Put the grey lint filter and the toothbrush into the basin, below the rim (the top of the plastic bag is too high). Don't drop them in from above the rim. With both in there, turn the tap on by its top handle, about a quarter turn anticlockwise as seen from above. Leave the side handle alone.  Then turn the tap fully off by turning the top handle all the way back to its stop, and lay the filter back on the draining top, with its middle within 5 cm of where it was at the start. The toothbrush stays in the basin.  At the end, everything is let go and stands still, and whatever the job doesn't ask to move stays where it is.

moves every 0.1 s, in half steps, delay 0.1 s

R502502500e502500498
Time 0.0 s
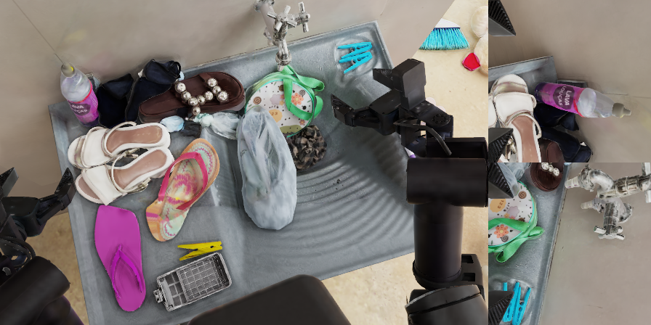C574 R554715355455556569584502553103e588708238 L399717309501558582600499499104e439712199

R506506499e507498497
R515514497496502497500e516496493
R523522494495504495500e526492492
R530526493495504495500e533488488
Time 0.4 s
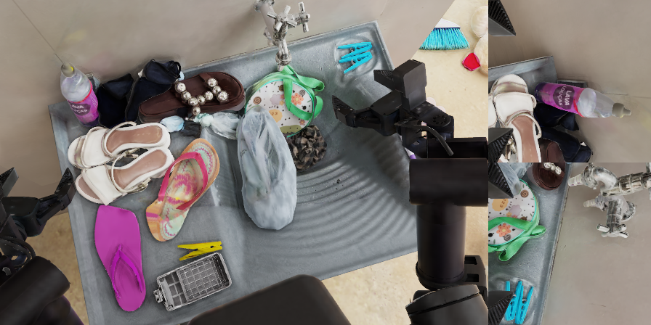C574 R556717355456557569585501553103e591707237 L399717309501558582600499499104e439712199

R536532490493504495500e540486483
R543534487493504493500e544482481
R547536486493506493500e549478478
R550538482491508492500e553474479
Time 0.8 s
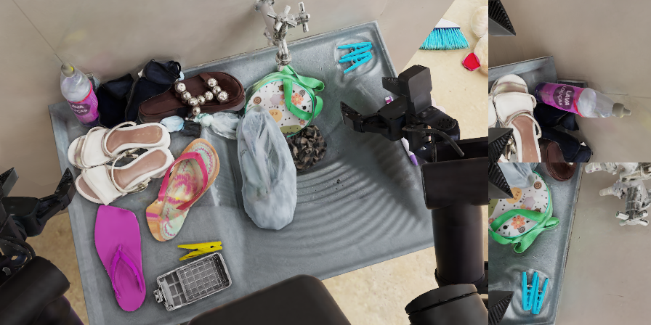C574 R562722353460561568586501550103e598705235 L399717309501558582600499499104e439712199

R554538479490508490500e554468481
R557536478490508490500e556464482
R557532476490508490500e558460482
R559528474490508490500e558454484
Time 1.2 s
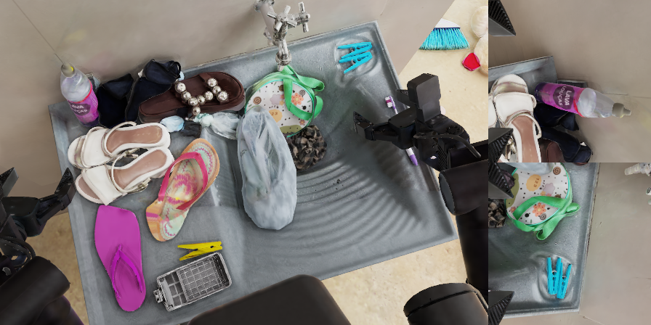C574 R573730348468569565589499545103e610697231 L399717309501558582600499499104e439712199

R558524474488508490500e557450488
R556522471488510490500e554448491
R554518471488510490500e550446493
R552514469485510491500e547444496
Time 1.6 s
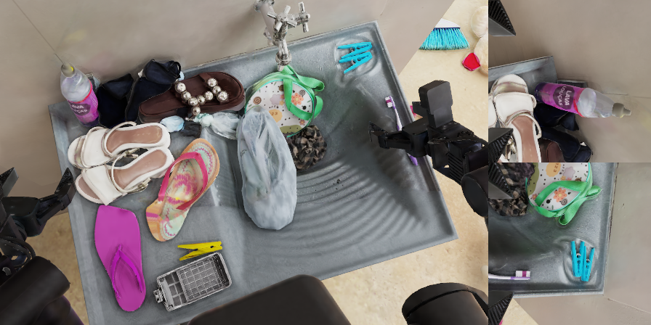C574 R581734343475575562592498540103e620688229 L399717309501558582600499499104e439712199

R548508472488510490500e544442502
R543504473488510490500e542442505
R536504470485508491500e537442509
R535500474486508489500e532444512
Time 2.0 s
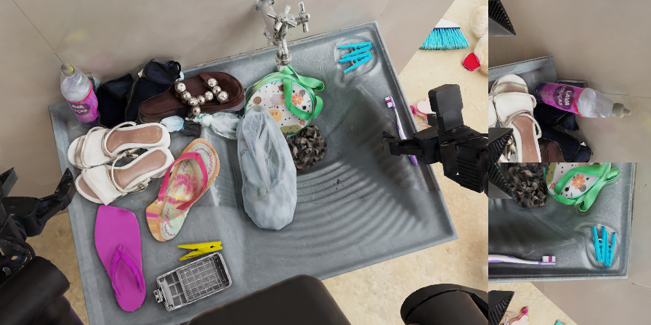C574 R590735336485582555595496532103e629675230 L399717309501558582600499499104e439712199

R529496475488508490500e528446515
R525494476487508492500e524450514
R521496475487506492500e519454518
R518494481489506492500e515458519
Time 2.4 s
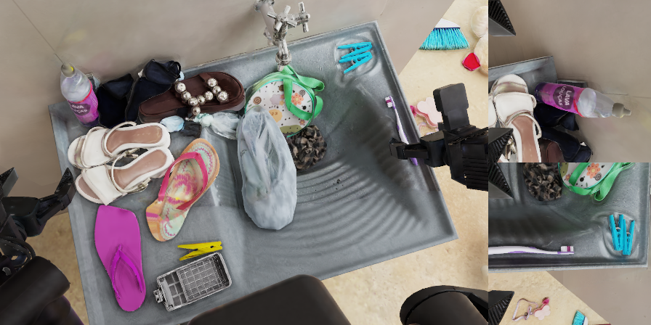C574 R595734331493588547596493528103e634665233 L399717309501558582600499499104e439712199

R511494482489504492500e513462519
R509494483489504494500e509468518
R506494487491504494500e507474516
R508496491495502495500e506478511
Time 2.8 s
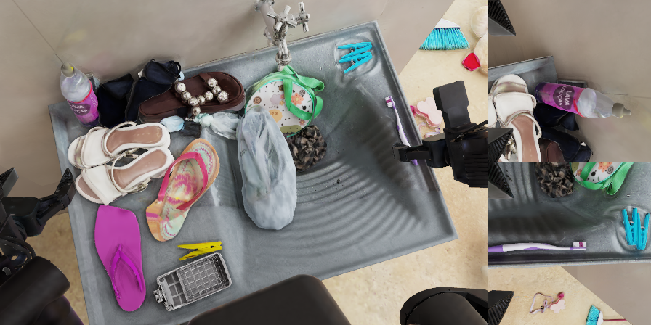C574 R596733328497591541596492525103e636659236 L399717309501558582600499499104e439712199

R503498492496500497500e503484507
R503498494e501492506
Re501496504
hold
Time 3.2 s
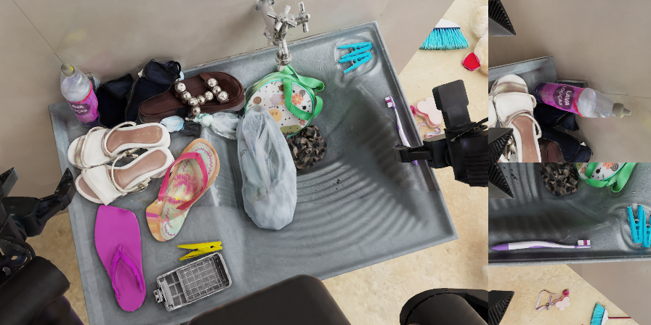C574 R597732327499592539596490525103e637657237 L399717309501558582600499499104e439712199

hold
hold
hold
R497512506498502500460
R496524511498502500460
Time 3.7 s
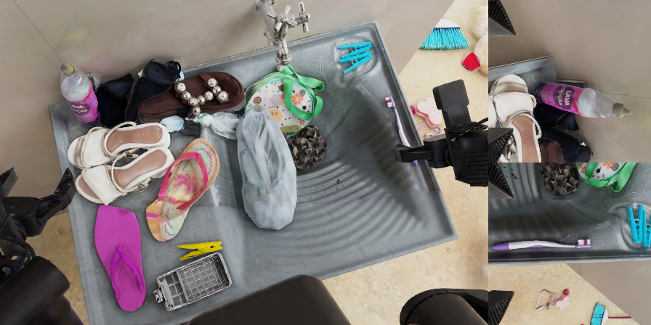C574 R596733327499592539597491524099e637656238 L399717309501558582600499499104e439712199

R496528513498500500460
R495528515500500498460
R497528516500500498461
R496530513498500500472
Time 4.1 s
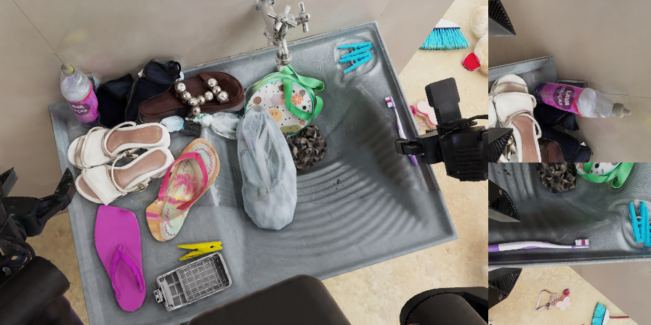C574 R596738330500592539597490524052e637654242 L399717309501558582600499499104e439712199

R497528516498500500484
R497528516500500500494
R500530514
R500532510
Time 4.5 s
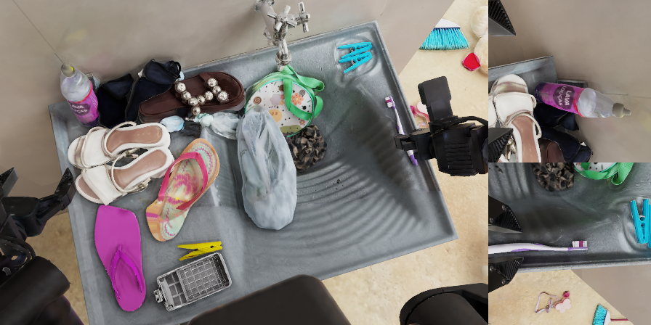C574 R595744333499592538597491523031e636651247 L399717309501558582600499499104e439712199

R500530510
R502528511
R503518507
R504510501
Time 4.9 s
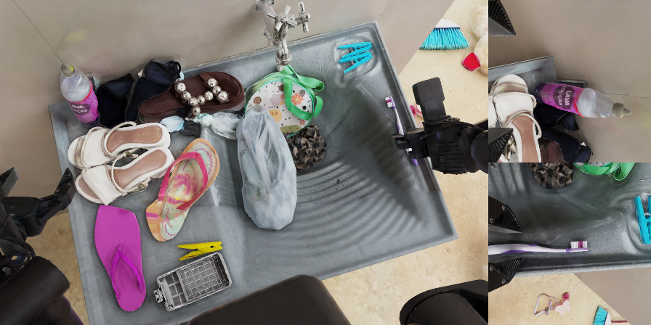C574 R594750336499592538597491524030e635648252 L399717309501558582600499499104e439712199

R502504500500500498470
R502502500500500498470
R500500500500500500479
R500500500500500500489
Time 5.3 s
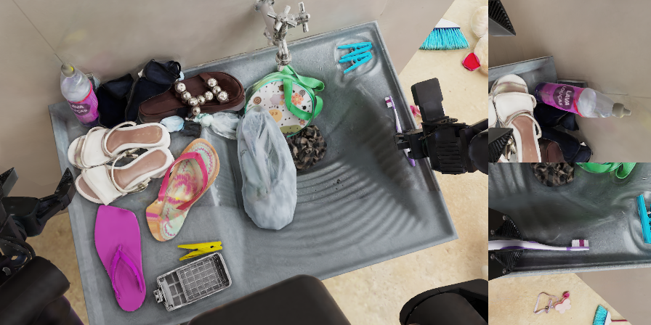C574 R595750336500592538597490524011e635647253 L399717309501558582600499499104e439712199

R500500500500500500489
R500500500500500500489
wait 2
R496480499
R491460496
R483448503
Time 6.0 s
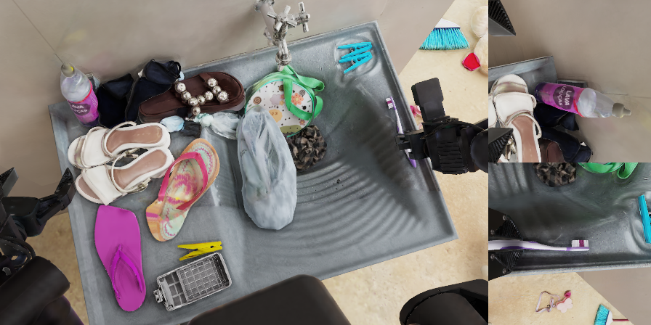C574 R594747335501593537597490524011e635648252 L399717309501558582600499499104e439712199

R485448503
R491468503
R495488503
hold
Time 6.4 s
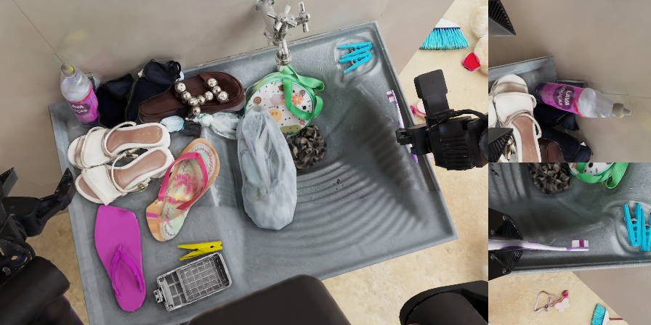C574 R592740335500592538597490524011e636648251 L399717309501558582600499499104e439712199

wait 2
R471502491494498499490
R442504482487496496490
R436506481487494494490
R439510479487492492490
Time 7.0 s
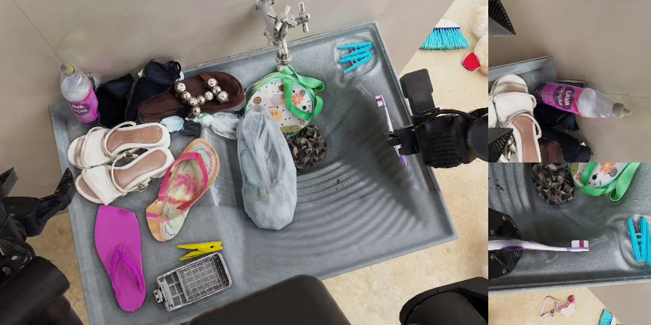C574 R584740333500594533597491525011e633642258 L399717309501558582600499499104e439712199

R438514473483492491490
R441514475485492491490
R445530480485494491490
R446544482485494493490
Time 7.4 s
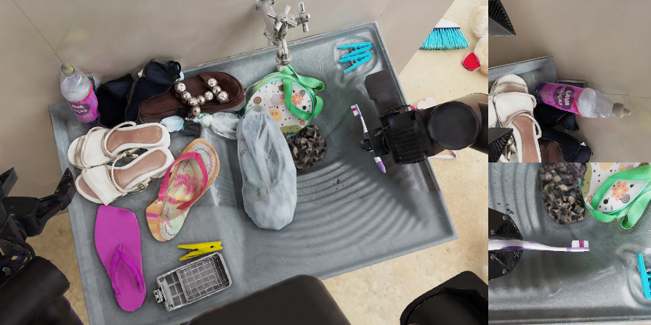C574 R571743328503597523595490529011e624629275 L399717309501558582600499499104e439712199

R454546486487494494490
R473558491489496494490
R486570500491496496490
R492572499491496496490
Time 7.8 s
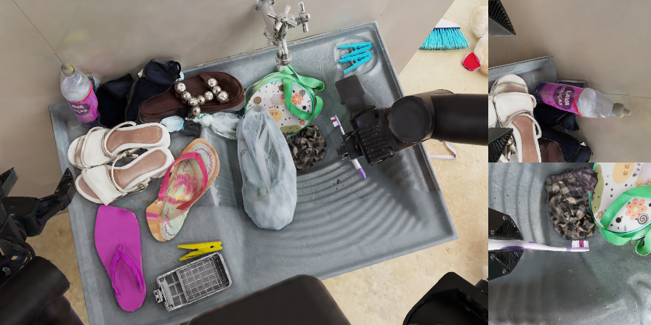C574 R563755327506599514594490533011e609629289 L399717309501558582600499499104e439712199

R496572501491496496490
R499574504492498497490
R503568505495498495490
R502544500
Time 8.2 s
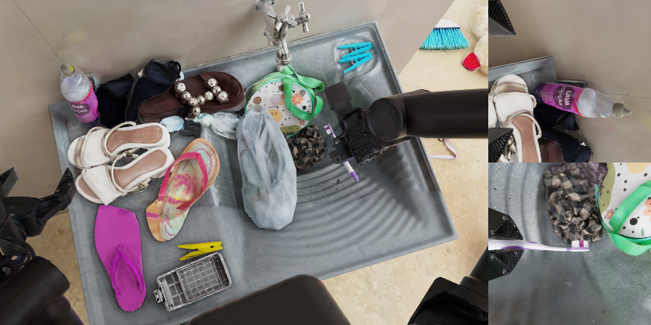C574 R562767328508599509593490535011e601634295 L399717309501558582600499499104e439712199

R500536502496500497490
R499536506
R500534502496498499490
R500528500
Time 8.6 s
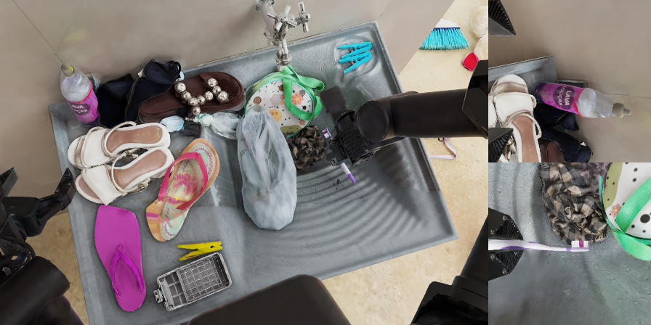C574 R562774328509599507593489536011e595639298 L399717309501558582600499499104e439712199

R499524504
R500520502
R500516502498498498490
R500516502
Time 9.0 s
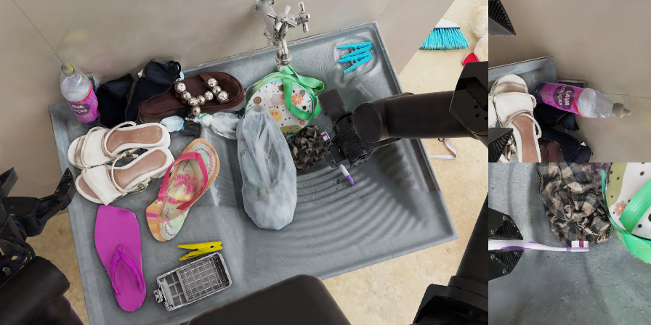C574 R562779329510599506592489537011e593642299 L399717309501558582600499499104e439712199

R498516502
R498516500
R498510502500500500519
R498506498498500502519
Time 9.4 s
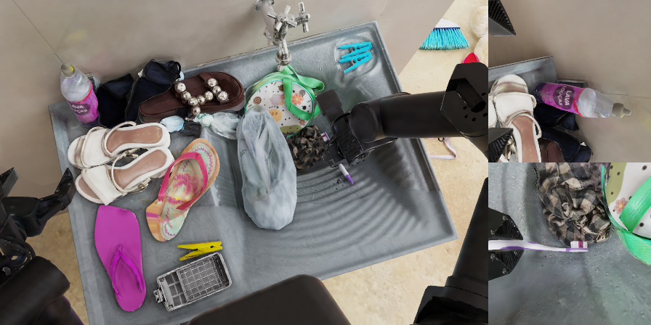C574 R562781329510599506592489537013e591644300 L399717309501558582600499499104e439712199

R498502498498498502516
R498500502500498500507
R498500502
hold
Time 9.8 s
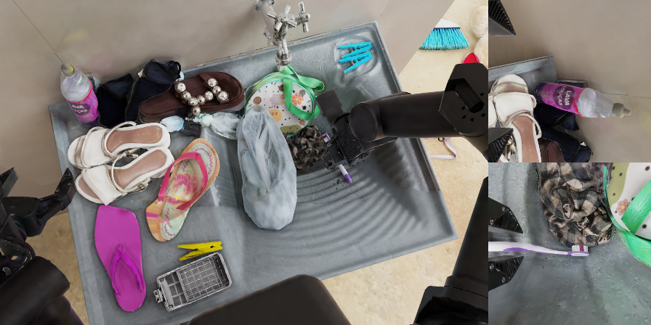C574 R562782329509599505592490537028e591643300 L399717309501558582600499499104e439712199

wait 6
R499454492
R497408485500498500500
R489388480503488507500
R487388471504478511500
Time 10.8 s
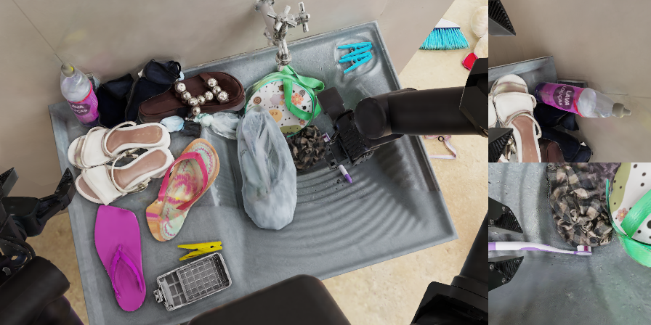C574 R562770326509599505591489540028e597637297 L399717309501558582600499499104e439712199

R485394461502472513500
R477398459503470515500
R464416453503468515540
R452432449503466515540
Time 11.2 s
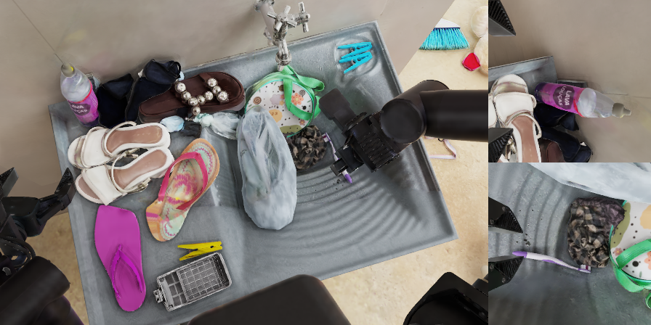C574 R558750318499600508581496559033e610626289 L399717309501558582600499499104e439712199

R448454450503468515540
R445470454502472513539
R456482460500478510527
R454488461503478509516
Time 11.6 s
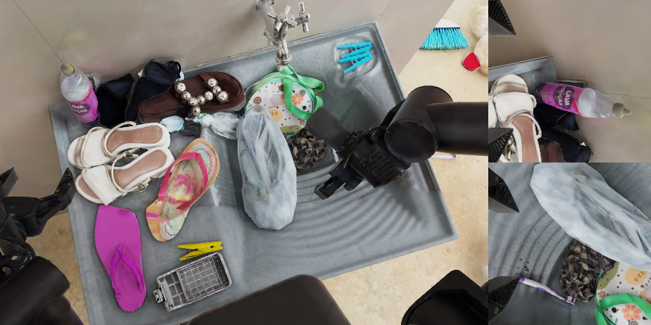C574 R548742308488599508566502575083e615624284 L399717309501558582600499499104e439712199

R449494456503478509506
R449496454501478508500
R449498454500476510500
R443498453500474510500
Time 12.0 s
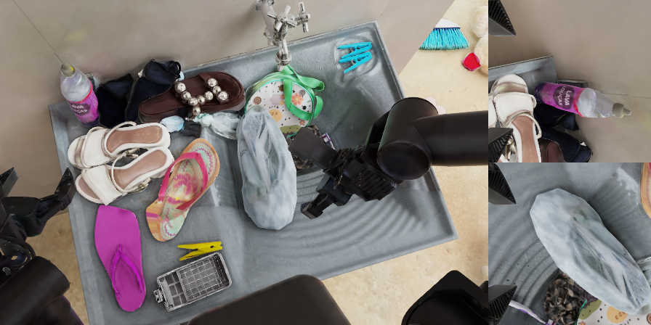C574 R537740300480598508553504585094e613624286 L399717309501558582600499499104e439712199

R450498452501476508500
R449498454501476508500
R446498452500476510500
R447498454501476508500
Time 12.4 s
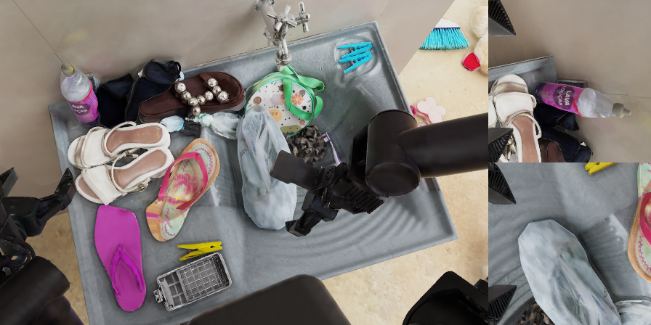C574 R526739291472596505537506593094e608624289 L399717309501558582600499499104e439712199

R450500452501476508500
R446498452502474511500
R450500452501478508500
R450500452501478508500
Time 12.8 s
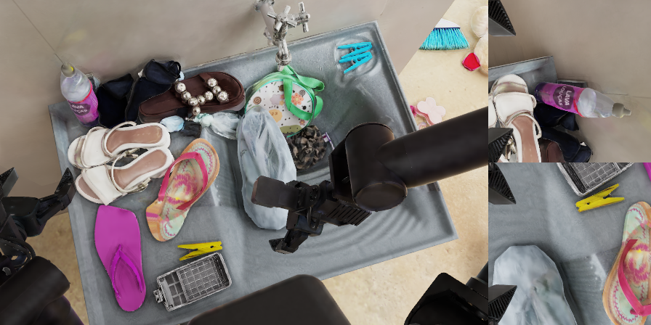C574 R515739283465594501519506598094e602625294 L399717309501558582600499499104e439712199

R445498454501474508500
R450498452501476508500
R447498456503476509500
R446498452501474508500
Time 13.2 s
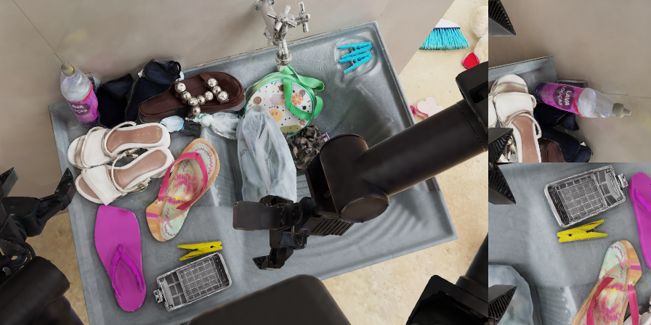C574 R504738274460592496502505600094e593626299 L399717309501558582600499499104e439712199

R449498454501476508500
R450500459501478508500
R449500456500476510500
R450498461501478508500
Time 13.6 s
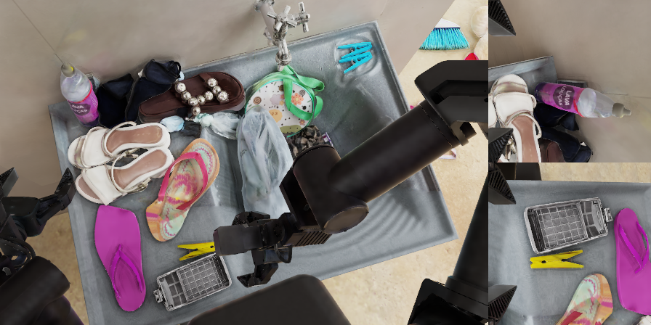C574 R493738265455589489484503599094e583628302 L399717309501558582600499499104e439712199

R472500475499488504500
R475498481501490504500
R475500479501490504500
R475498479501490504500
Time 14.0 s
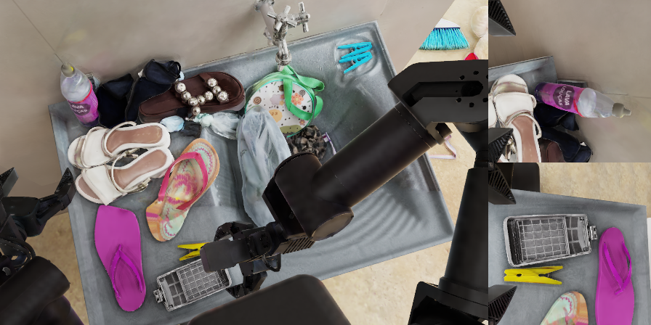C574 R486737259453587485472502596094e575630304 L399717309501558582600499499104e439712199

R480500484499492504500
R484500487500492502500
R488500490500494502500
R487500492502494502500
